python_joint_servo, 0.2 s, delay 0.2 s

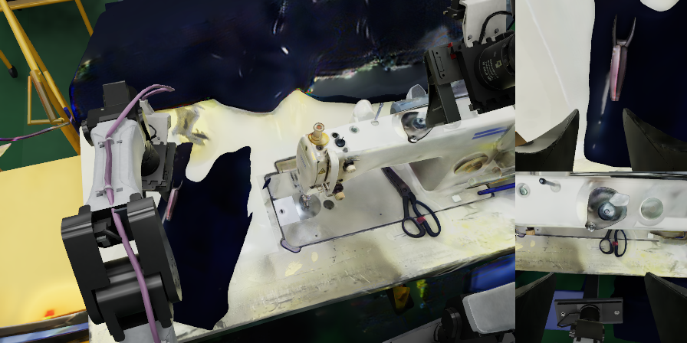R joints -12 84 110 -86 -5 -9, 273 -281 323, 49 -1 -87, -4 -100 -1, 87. L joints -4 126 107 -59 5 19, 445 193 76, 21 -11 -97, -40 -92 2, 43. Camera 7 136 783, 50 -19 -85, -35 -94 0
right.servo_j([-0.214, 1.471, 1.914, -1.506, -0.092, -0.157])
right.gripper.move(0.087)
left.servo_j([-0.075, 2.198, 1.872, -1.025, 0.092, 0.324])
left.gripper.move(0.043)

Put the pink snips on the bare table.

left.servo_j([-0.089, 2.257, 1.931, -1.020, 0.087, 0.347])
left.gripper.move(0.042)
